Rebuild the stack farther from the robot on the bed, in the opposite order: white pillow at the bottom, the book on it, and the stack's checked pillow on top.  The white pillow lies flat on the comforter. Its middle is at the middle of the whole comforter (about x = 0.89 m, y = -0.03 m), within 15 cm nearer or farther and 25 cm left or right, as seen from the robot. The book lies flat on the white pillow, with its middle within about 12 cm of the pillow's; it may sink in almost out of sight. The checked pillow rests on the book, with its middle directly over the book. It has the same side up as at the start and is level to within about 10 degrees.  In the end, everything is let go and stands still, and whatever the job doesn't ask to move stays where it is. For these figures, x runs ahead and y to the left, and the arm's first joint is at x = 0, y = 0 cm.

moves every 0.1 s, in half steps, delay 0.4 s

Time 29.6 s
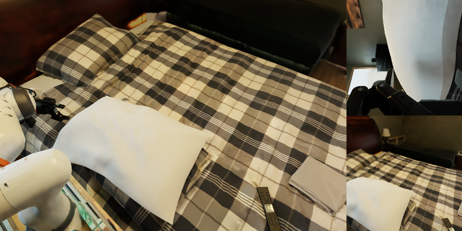C550 R370699416597509477491600500087e358625357

hold
hold
hold
hold
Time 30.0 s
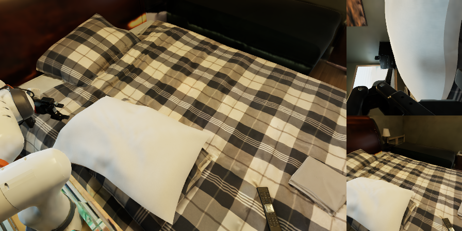C550 R369698416597507479493600501087e357626356

hold
hold
hold
R522494489498508498500
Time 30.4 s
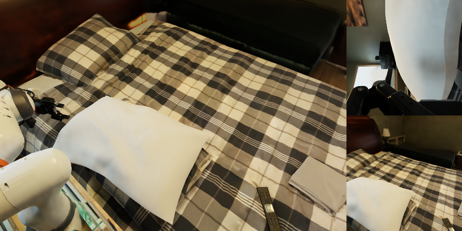C550 R369698417597507478493600501087e357626356

R544488478497516493500
R563490469497520493500
R575496461499522496500
R575498457501522496500
R565492457501520496500
R551488459502516498500
R531484466504510499500
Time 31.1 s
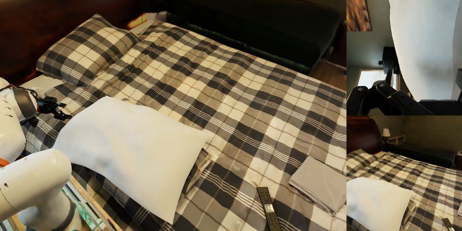C550 R374697415596503473496600499087e359626357

R523484469504508499500
R521486471504506501500
R521488471504508501500
R523490471504508501500
